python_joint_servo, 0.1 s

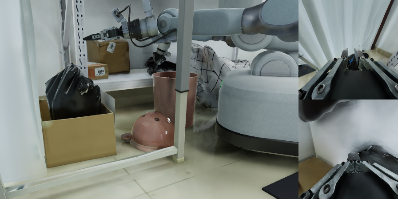R joints -61 67 32 97 109 25 73, 479 -396 212, 40 -18 -90, -82 37 -44, 0. L joints 87 -63 -24 -121 -27 9 -39, 478 345 413, 93 33 -18, 34 -94 0, 20. Camera -10 1095 415, 32 -92 -24, -94 -33 0
right.servo_j([-1.061, 1.176, 0.558, 1.699, 1.906, 0.439, 1.272])
right.gripper.move(0.000)
left.servo_j([1.522, -1.107, -0.413, -2.120, -0.468, 0.157, -0.680])
left.gripper.move(0.020)

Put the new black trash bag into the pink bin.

right.servo_j([-1.093, 1.187, 0.547, 1.746, 1.888, 0.463, 1.278])
